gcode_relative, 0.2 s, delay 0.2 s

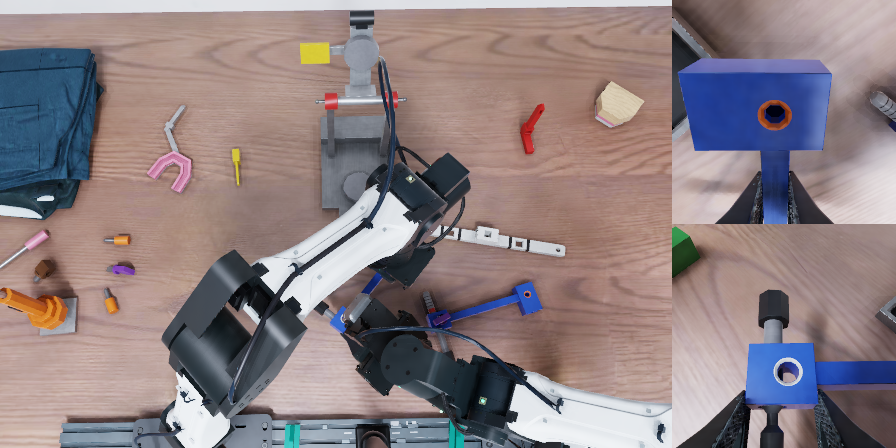R 150 29 77, 50 62 -61, 78 -63 0, 31. L 243 -21 77, -3 0 -100, -63 -78 1, 11. Camera 22 55 891, 33 0 -94, -1 -100 0

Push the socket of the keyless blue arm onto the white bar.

T1 G91 G1 X-0.2 Y-0.3 Z2.0 A0.4 B0.1 C-0.1 S44.5
T2 G91 G1 X2.3 Y1.1 Z1.7 A-0.2 B-0.1 C0.4 S0.0
